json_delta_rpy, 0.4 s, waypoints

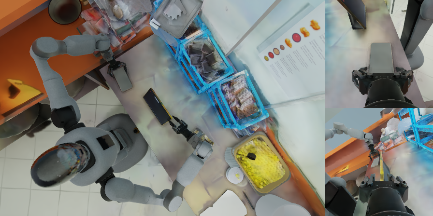R 452 -90 146, -18 93 -32, 88 1 -47, 43. L 329 383 15, -8 -57 -82, -99 13 0, 102. Camera 386 -86 1460, 4 7 -100, 83 -56 0

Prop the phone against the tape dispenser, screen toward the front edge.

{"right": {"position": {"x": 2.5, "y": -49.2, "z": 29.7}, "rotation": {"roll": 1.9, "pitch": -2.0, "yaw": -3.7}, "grip": 0.60}, "left": {"position": {"x": -1.4, "y": -0.5, "z": 8.4}, "rotation": {"roll": 0.2, "pitch": -0.1, "yaw": -0.5}, "grip": 0.69}}
